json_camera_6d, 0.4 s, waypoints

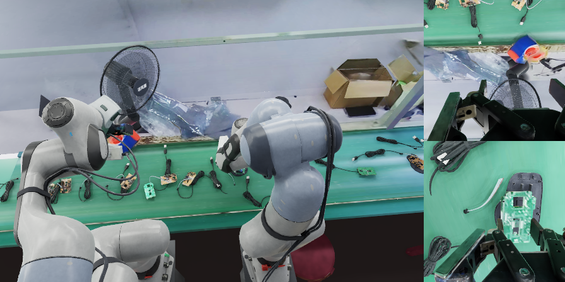R 131 130 1220, 4 57 82, 14 -82 56, 42. L -336 -26 888, -2 11 99, -100 6 -2, 88. Camera 1113, -3 -56 -82
{"right": {"position": [0.131, 0.130, 1.220], "rotation": [-0.989, -0.092, 0.112, 0.139, -0.818, 0.558], "gripper": 0.042}, "left": {"position": [-0.336, -0.026, 0.888], "rotation": [0.063, 0.992, -0.106, -0.998, 0.061, -0.022], "gripper": 0.088}}

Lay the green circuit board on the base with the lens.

{"right": {"position": [0.129, 0.132, 1.228], "rotation": [-0.991, -0.092, 0.102, 0.133, -0.818, 0.559], "gripper": 0.003}, "left": {"position": [-0.336, -0.026, 0.888], "rotation": [0.063, 0.992, -0.106, -0.998, 0.061, -0.022], "gripper": 0.088}}
